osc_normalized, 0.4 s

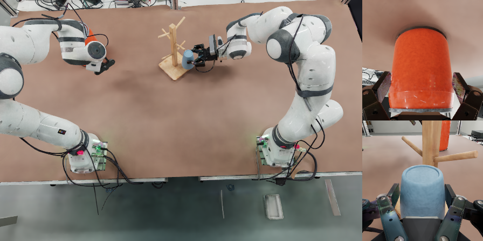R 491 -60 114, 2 98 -19, 100 -2 -1, 69. L 486 483 166, 51 43 -75, -64 77 0, 84. Camera -248 -16 1137, 32 1 -95, -3 -100 -2

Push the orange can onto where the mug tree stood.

[0.004, 0.057, -0.072, 0.007, -0.003, 0.006, 0.32, 0.000, 0.000, 0.000, 0.000, 0.000, 0.000, -0.99]
